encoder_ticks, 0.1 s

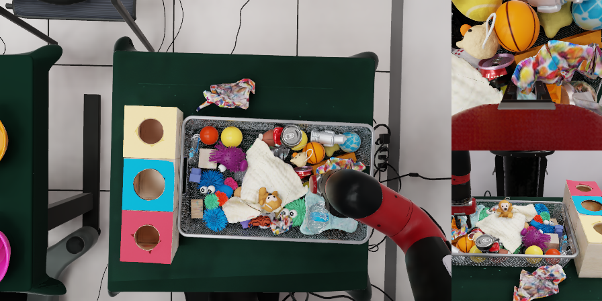R joints -37 -23 0 89 -6 24 69, 571 -239 66, 0 0 -100, 1 -100 0, 23. Camera 675 33 1031, -1 -1 -100, -3 -100 1
1625,1782,2050,3066,1976,2318,2828,23

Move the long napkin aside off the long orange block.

1625,1777,2050,3069,1977,2318,2828,0
